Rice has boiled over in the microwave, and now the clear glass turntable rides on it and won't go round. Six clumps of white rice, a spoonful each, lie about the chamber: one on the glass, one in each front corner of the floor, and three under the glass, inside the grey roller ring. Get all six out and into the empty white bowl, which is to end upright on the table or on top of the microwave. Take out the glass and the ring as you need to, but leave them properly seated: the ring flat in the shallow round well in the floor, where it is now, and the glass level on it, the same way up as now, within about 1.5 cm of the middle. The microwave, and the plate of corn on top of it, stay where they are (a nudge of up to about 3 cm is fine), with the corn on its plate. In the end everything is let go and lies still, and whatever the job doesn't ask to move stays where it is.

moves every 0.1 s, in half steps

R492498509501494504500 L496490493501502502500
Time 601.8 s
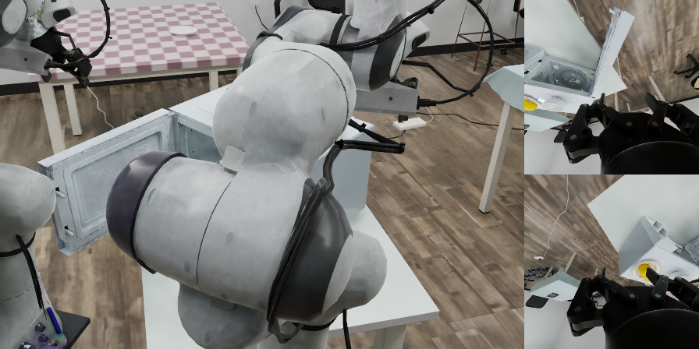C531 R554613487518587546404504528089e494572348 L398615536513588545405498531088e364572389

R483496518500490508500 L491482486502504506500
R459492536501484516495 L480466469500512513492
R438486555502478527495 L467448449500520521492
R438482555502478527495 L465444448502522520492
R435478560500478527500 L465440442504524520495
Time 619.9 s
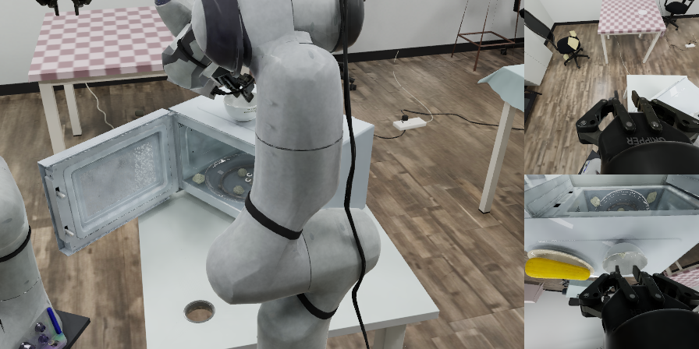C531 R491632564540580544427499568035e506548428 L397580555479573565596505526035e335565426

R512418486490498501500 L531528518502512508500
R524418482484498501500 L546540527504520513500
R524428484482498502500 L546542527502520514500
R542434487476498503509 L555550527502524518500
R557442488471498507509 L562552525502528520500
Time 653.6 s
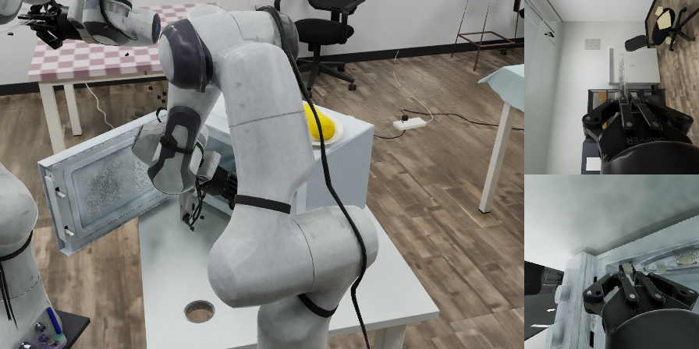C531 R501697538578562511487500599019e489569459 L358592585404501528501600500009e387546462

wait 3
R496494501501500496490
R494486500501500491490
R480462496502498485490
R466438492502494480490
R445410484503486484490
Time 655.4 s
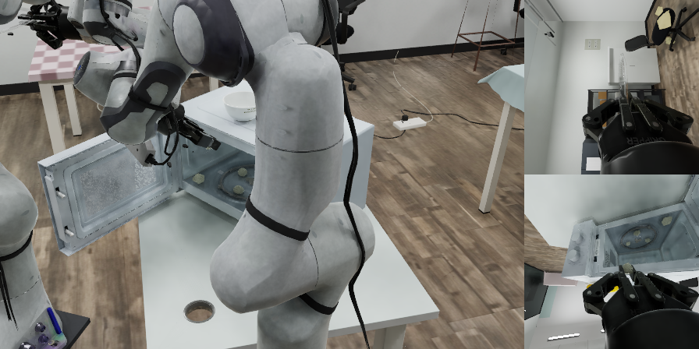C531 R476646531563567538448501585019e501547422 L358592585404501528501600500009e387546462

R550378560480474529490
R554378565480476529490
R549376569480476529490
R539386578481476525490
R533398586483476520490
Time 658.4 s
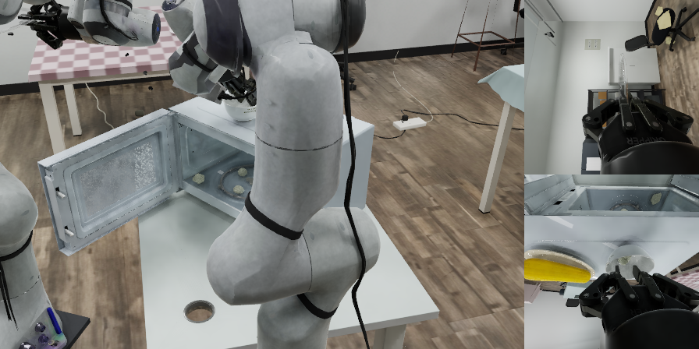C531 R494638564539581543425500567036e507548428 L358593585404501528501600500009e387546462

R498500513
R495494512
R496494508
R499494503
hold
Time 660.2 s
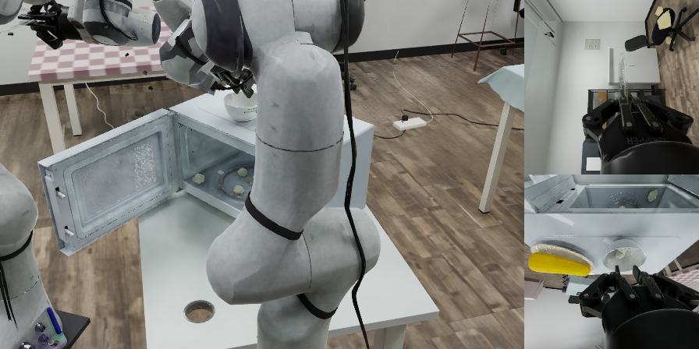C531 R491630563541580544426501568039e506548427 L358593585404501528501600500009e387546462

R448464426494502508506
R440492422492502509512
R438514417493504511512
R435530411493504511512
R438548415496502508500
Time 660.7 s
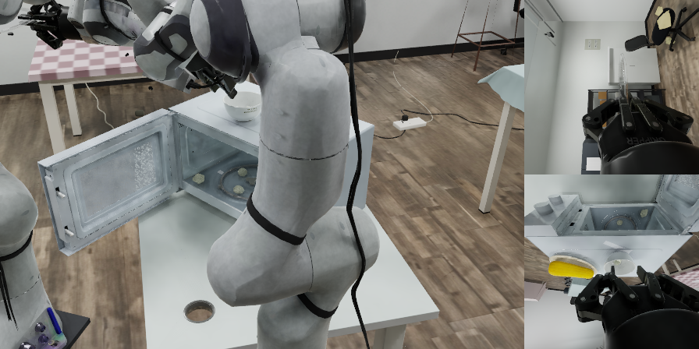C531 R479628552541581542427501569055e506547421 L358593585404501528501600500009e387546462

R443562419501500502500
R455566428504500499500
R468576443508498493500
R476582457513494490500
R479590467515492489500
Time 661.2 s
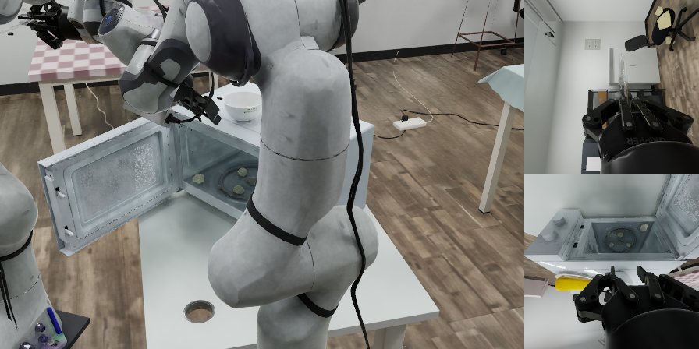C531 R472640543545577546427502569055e504547420 L358593585404501528501600500009e387546462

R482578474512494492500
R481584479512494492500
R481588485512494492500
R479598486514492491500
R481580487508494493500
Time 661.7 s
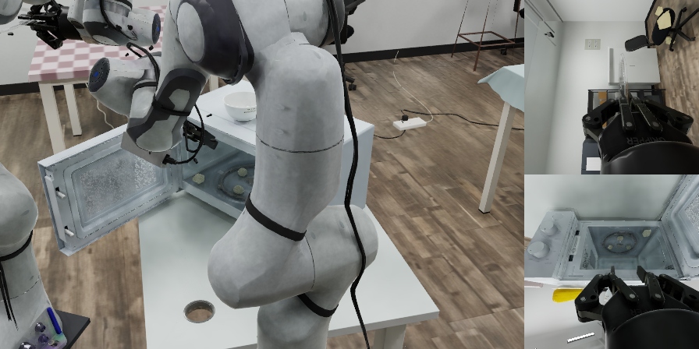C531 R469654540550568554426501567055e501548425 L358593585404501528501600500009e387546462

R491582497506496494500
R500582508506500494500
R507586517508500493500
R519590528506504494500
R527590540505506494500
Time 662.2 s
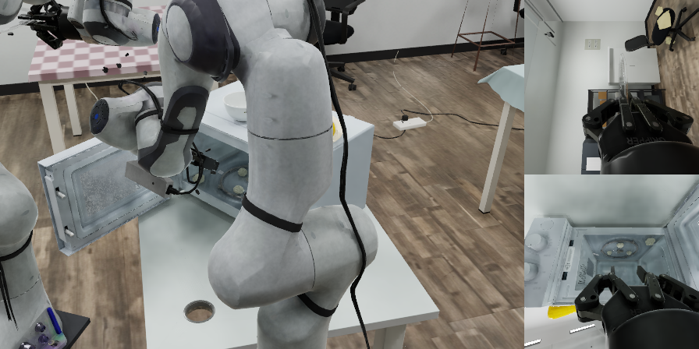C531 R471669542553562558426500567055e496552435 L358593585404501528501600500009e387546462

R533586551505508494500
R527566546503506497500
R524560543503506497500
R522552537501506497500
R521548533
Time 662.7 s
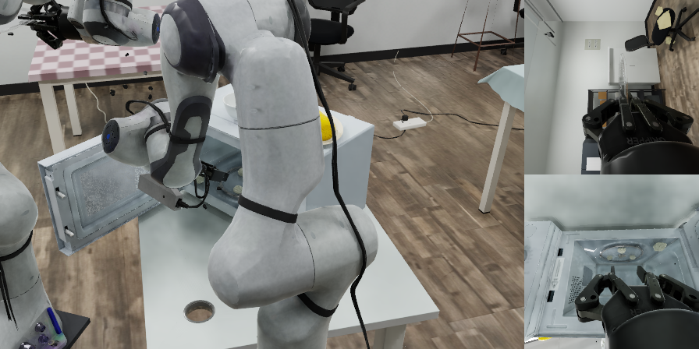C531 R476680550557559557429500570055e492558445 L358593585404501528501600500009e387546462

R520544529501504497500
R518538524
R514534519
R513528515501502497500
R512524513
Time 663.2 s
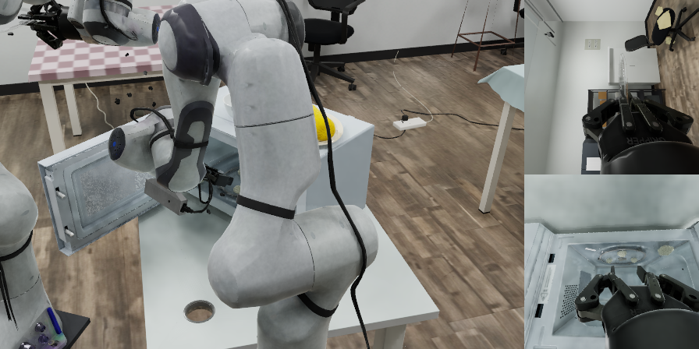C531 R478685554558558557430500572055e490562450 L358593585404501528501600500009e387546462

R512524513
R512524513
R512524511499502498500
R509520508
R506516505
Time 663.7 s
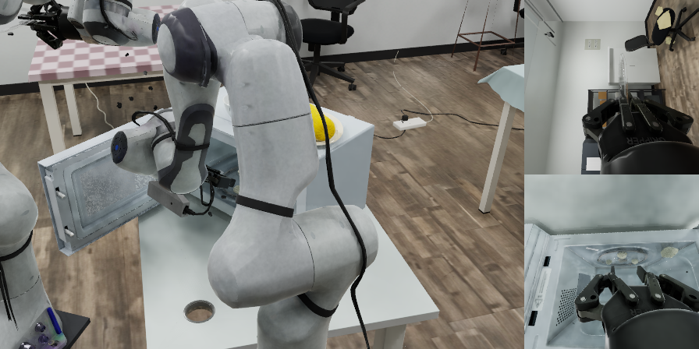C531 R479687555559557556431500572055e490563453 L358593585404501528501600500009e387546462

R505512503
R504510501
R504508501
R502506499
hold
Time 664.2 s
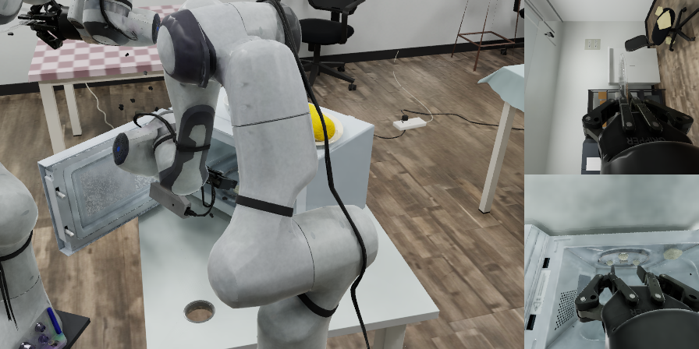C531 R480689556560557556431501573055e489564454 L358593585404501528501600500009e387546462

hold
R496500499
R496500499
hold
hold
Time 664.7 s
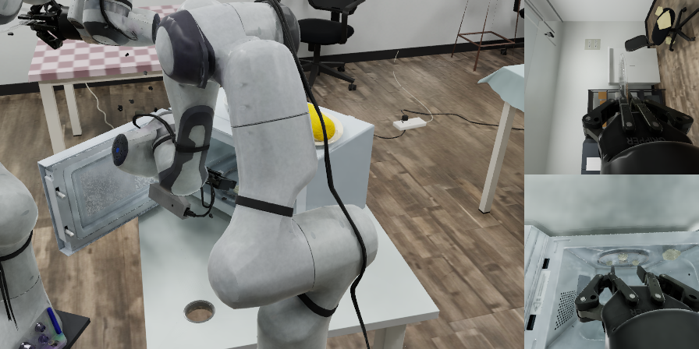C531 R480689556560557556431501572055e489564454 L358593585404501528501600500009e387546462

hold
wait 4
R509504508
R517510514
R529522527
R536530535500502500500
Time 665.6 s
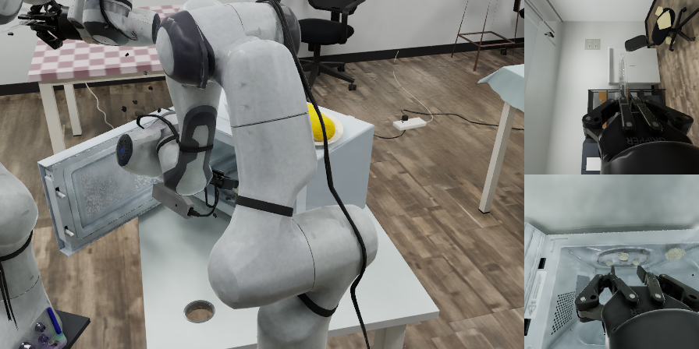C531 R482690557560557557431501572054e489565454 L358593585404501528501600500009e387546462

R537534539
R526530530
R520530525
R515526521
R514524517501502502500
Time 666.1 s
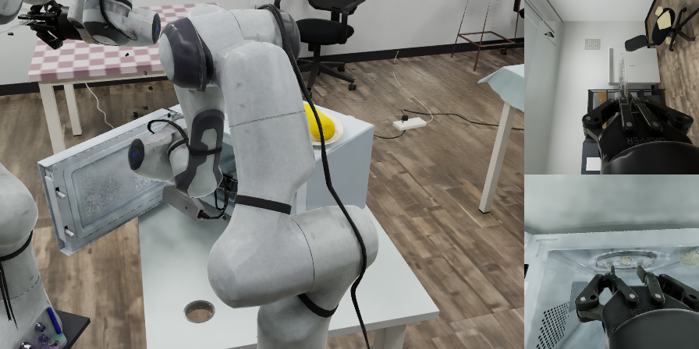C531 R487694562560557556431501573054e489568458 L358593585404501528501600500009e387546462

R514522517
R511520515
R509516514
R508518512
R507520510
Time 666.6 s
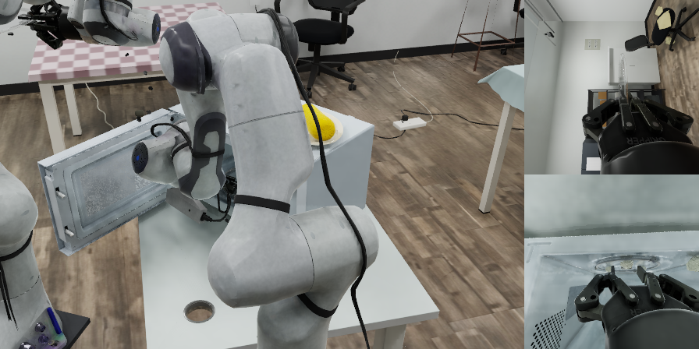C531 R488697563560556556432501573054e489570460 L358593585404501528501600500009e387546462

R507520508
R506516506
R504510507
R504506507
R504504505
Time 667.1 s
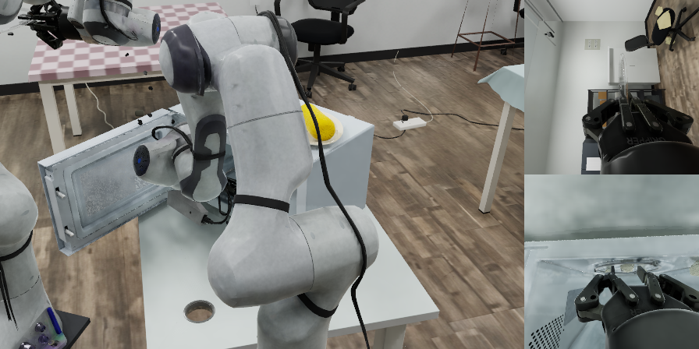C531 R489699564560556556432501573054e489572462 L358593585404501528501600500009e387546462

R504502505
R503502501
R500502500498500501460
R497502499498500501460
R496502499498500501460
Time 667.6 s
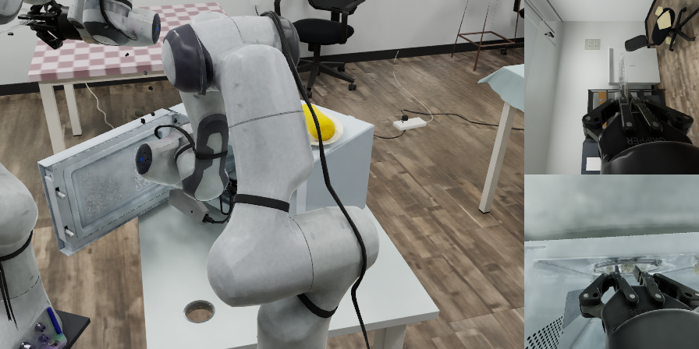C531 R490699565560557556432500573038e489572462 L358593585404501528501600500009e387546462

R497500499498500501463
R499500498499500498477
R501500497499500498478
R501500497499500498478
hold
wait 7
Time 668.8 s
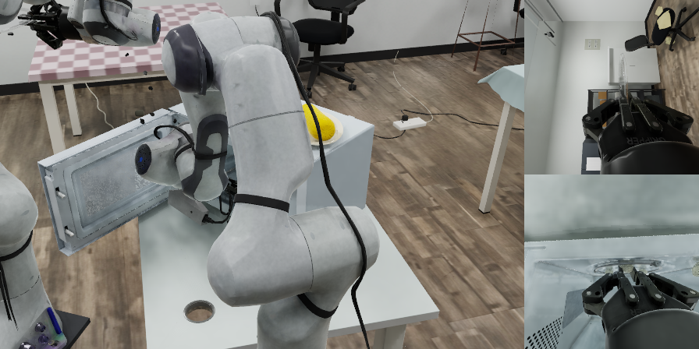C531 R489700565560557556432500573023e489572462 L358593585404501528501600500009e387546462

R497490497501500497490
R494484495505500494490
R482460483510500491490
R472438471513498488490
R453410450510496493490
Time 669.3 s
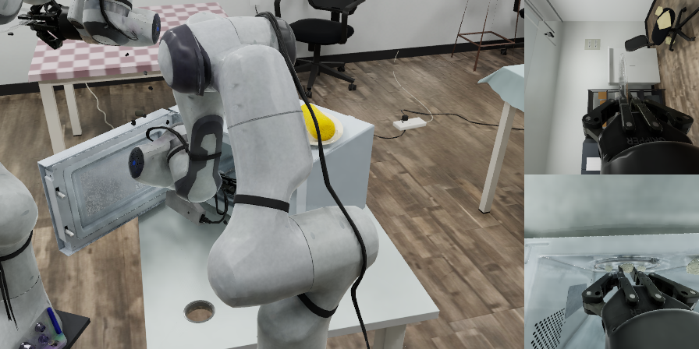C531 R487696564563552557432502573023e488571460 L358593585404501528501600500009e387546462

R443386430508496498490
R440368410501496504490
R446360393496496508490
R470392411496498508490
R473394408494498508490
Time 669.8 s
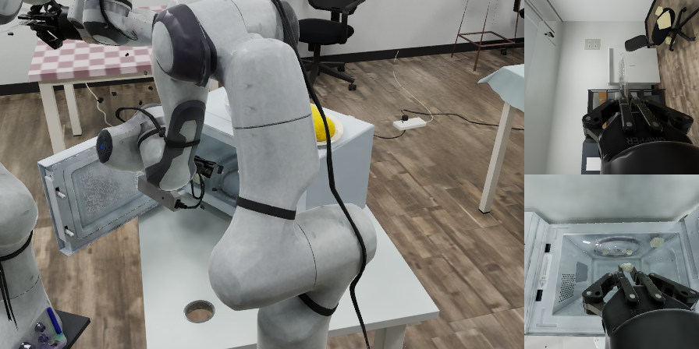C531 R473677554560552562428500569023e489560447 L358593585404501528501600500009e387546462

R472398404492498509490
R463390403490498509490
R458378404488498510490
R479370431486498515490
R501366458483500518490
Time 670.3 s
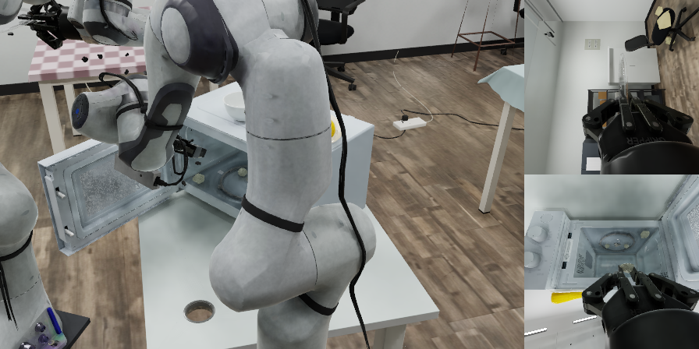C531 R465657542556559559427502568023e495551431 L358593585404501528501600500009e387546462

R535366498478502524490
R553370528475502529490
R560372552472504532490
R561372567473504534490
R554376571475502533490
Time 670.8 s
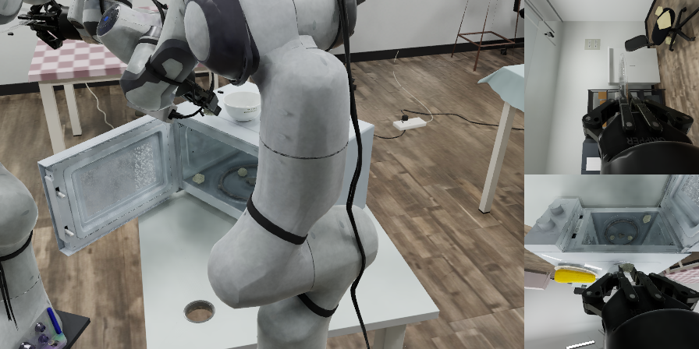C531 R474635547549573547428504569023e504547421 L358593585404501528501600500009e387546462

R548382573477502532490
R554416567485500526490
R561448561489498518490
R543482543493500513490
R536522535498498507490
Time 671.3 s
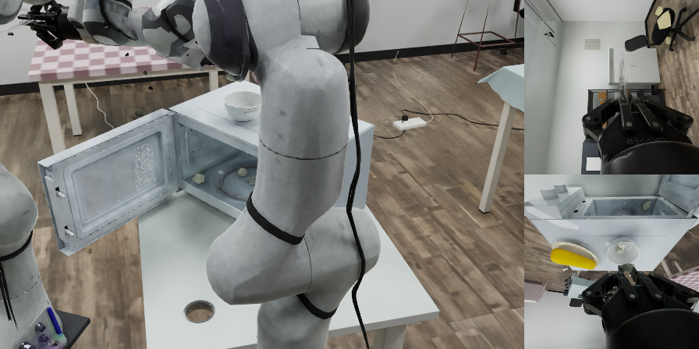C531 R487619558540583539427503568023e507547422 L358593585404501528501600500009e387546462

R527546532504496505490
R528558529505496503490
R526558523507496502490
R524548516506498500490
R516538512507500502490
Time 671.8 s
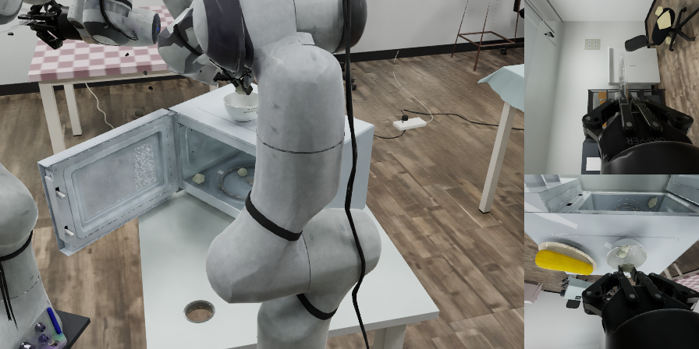C531 R492630562539584539425504566023e507548426 L358593585404501528501600500009e387546462

R511528509507502502490
R509520508507502502490
R507514508509502503490
R507514508509502503490
R507514508508502504490
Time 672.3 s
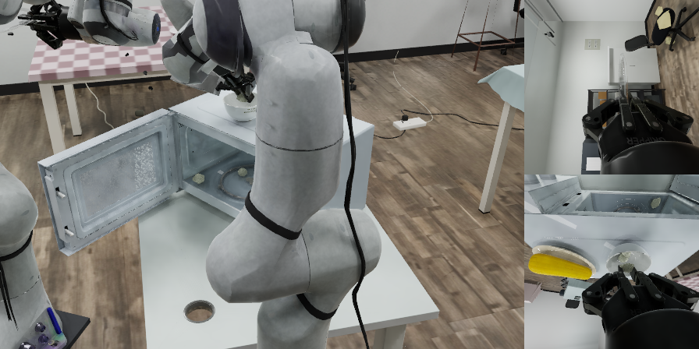C531 R493635562539583540425504566023e506548428 L358593585404501528501600500009e387546462

R509516508508502504490
R507514510508502504490
R507508508508502504514
R507502508508504504513
R506498506507504502513
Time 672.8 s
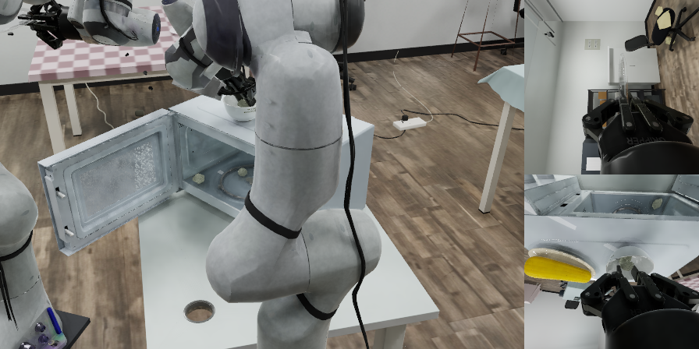C531 R493637563539583540425504566032e506548429 L358593585404501528501600500009e387546462

R504496507507504502507
R504496507507502502500
R504496505507502502500
R503498503
hold
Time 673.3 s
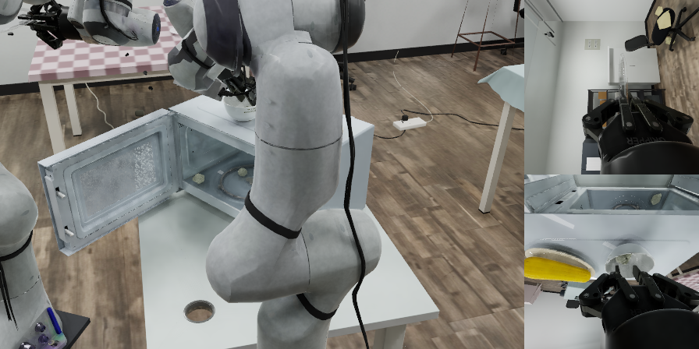C531 R494637564539582542426501567036e507548429 L358593585404501528501600500009e387546462

hold
R499498496
R499498496
R499498496
R499496496
R499496496
R499496496
R499496496
R499496496
R499498496
R501498496
hold
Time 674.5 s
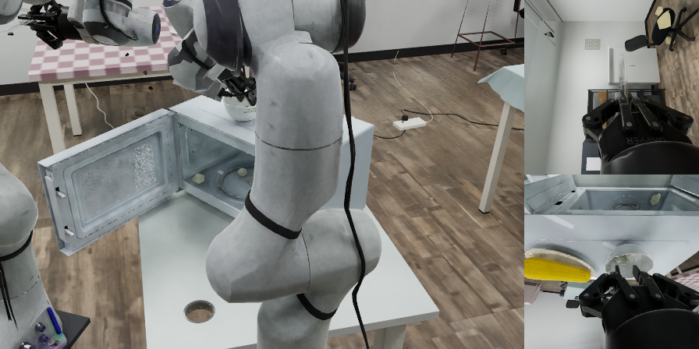C531 R494637564538582542426500567036e507548428 L358593585404501528501600500009e387546462

hold
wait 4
R496490501
R492480500
R480456498
R471434494
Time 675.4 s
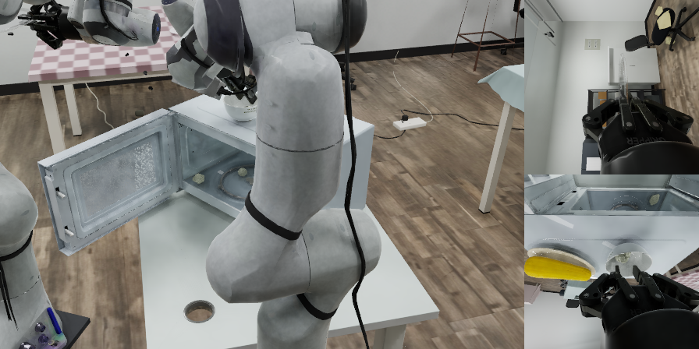C531 R493634563539582543425500567036e507548427 L358593585404501528501600500009e387546462

R453432477501508497500
R437438461503512495500
R443460463503512497500
R442484455506512494514
R445500452509514489514
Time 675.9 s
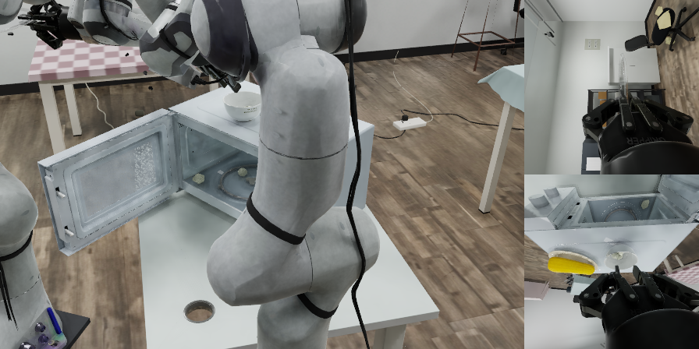C531 R483625556544579543430500571042e506547422 L358593585404501528501600500009e387546462

R445512444508516487513
R442534443510510486500
R442550449512502486500
R451558459510498486500
R461572470510492486500
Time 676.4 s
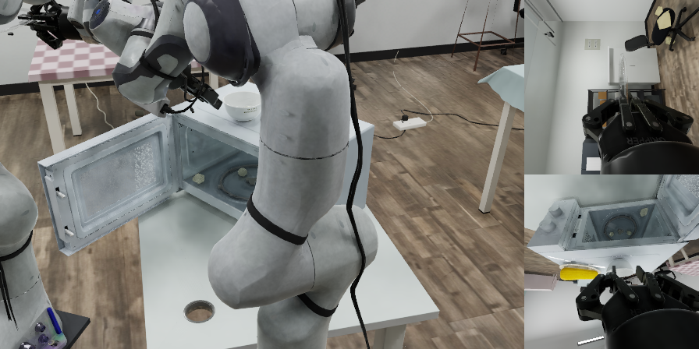C531 R473631546552570548433499574050e503547421 L358593585404501528501600500009e387546462

R466582484510486486500
R464592492510482486500
R468580499506484492500
R465584502506484492500
R461586508508482491500
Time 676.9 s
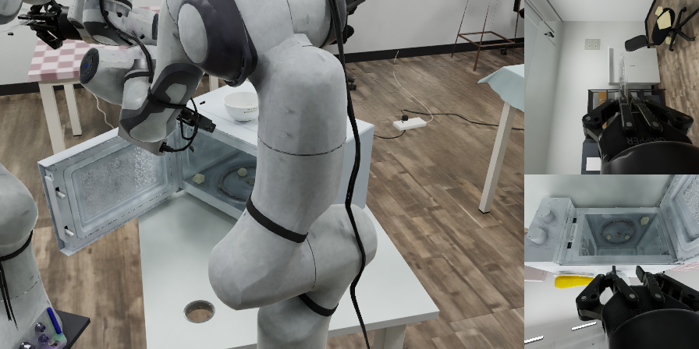C531 R469644543553562559426500567050e501547423 L358593585404501528501600500009e387546462

R456596507510478491500
R461582504506482494500
R464588513505482494500
R466588525505478494500
R466596532505474494500
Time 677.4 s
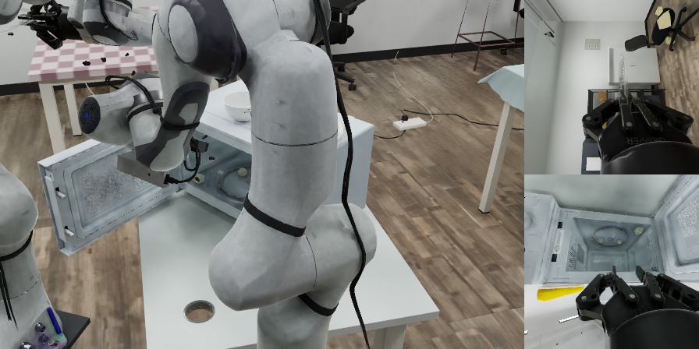C531 R463657544547554570417500555050e497550429 L358593585404501528501600500009e387546462

R474580525501482497500
R480582536499482498500
R482580550500478500500
R482586562502474499500
R488576554498482501500
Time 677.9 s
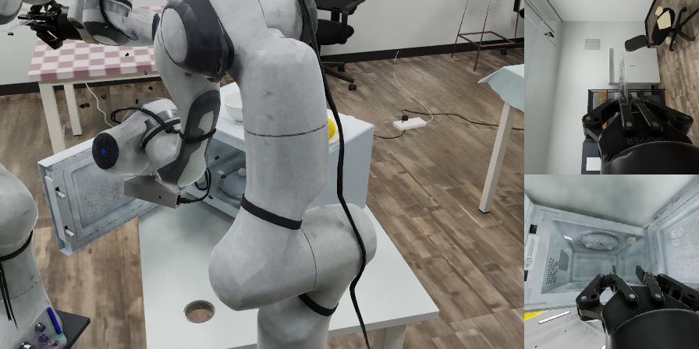C531 R460670549536550579409500541050e494553437 L358593585404501528501600500009e387546462

R486576555498484501500
R482568556498484501500
R481564554499484503500
R486560548499488503500
R488554543499490503500
